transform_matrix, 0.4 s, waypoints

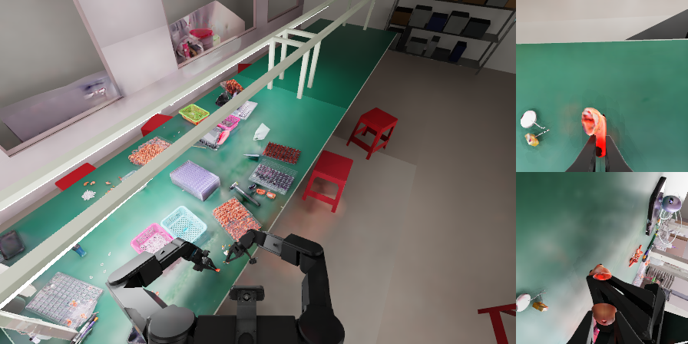R 362 111 68, -56 69 -46, -45 21 87, 13. L 330 180 29, -29 -74 -61, -88 45 -13, 6. Camera -76 -22 1215, 66 -1 -75, 1 -100 1
right matrix: -0.695 -0.453 -0.559 0.362 -0.692 0.212 0.690 0.111 -0.194 0.866 -0.461 0.068; gripper: 0.013
left matrix: -0.377 -0.881 -0.287 0.330 -0.503 0.455 -0.735 0.180 0.778 -0.133 -0.614 0.029; gripper: 0.006

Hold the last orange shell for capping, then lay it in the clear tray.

right matrix: -0.669 -0.503 -0.548 0.356 -0.707 0.203 0.678 0.131 -0.229 0.840 -0.491 0.060; gripper: 0.010
left matrix: -0.495 -0.781 -0.381 0.334 -0.386 0.590 -0.709 0.174 0.779 -0.204 -0.593 0.029; gripper: 0.000
